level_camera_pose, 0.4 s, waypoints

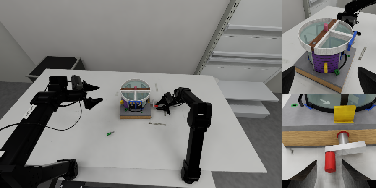R 145 711 476, -87 50 -2, -2 2 100, 35. L -209 475 392, 81 37 45, 48 0 -87, 87. Camera 739, 3 77 64, 100 -3 0
R536678369413550498498502600035 L448619348581537545548500413087

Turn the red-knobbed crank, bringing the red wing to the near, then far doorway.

R535677369413550498498500600000 L448619348581537545548500412088
